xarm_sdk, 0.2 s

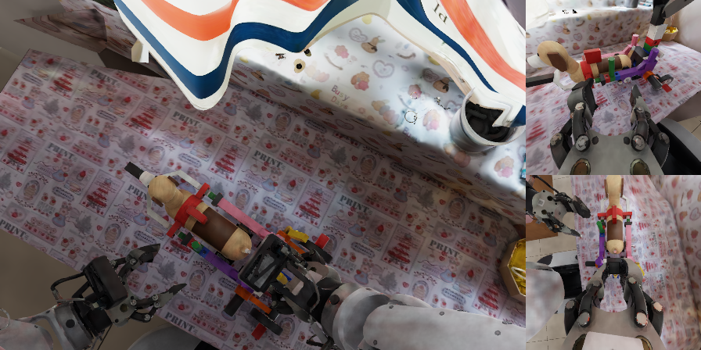R 263 71 187, 10 72 -68, 99 -15 -1, 21. L 190 213 108, 86 -47 -18, -48 -88 1, 60. Camera 202 52 1030, 20 11 -97, 46 -89 0
right.set_servo_cartesian([263.2, 70.5, 187.3, -178.9, -46.9, 80.6])
right.set_gripper_position(151)
left.set_servo_cartesian([189.5, 213.3, 108.1, 177.8, -79.6, -26.4])
left.set_gripper_position(420)

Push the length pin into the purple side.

right.set_servo_cartesian([263.4, 70.4, 187.2, -178.9, -46.9, 80.6])
right.set_gripper_position(0)
left.set_servo_cartesian([188.3, 214.4, 107.0, 178.7, -79.5, -27.7])
left.set_gripper_position(425)
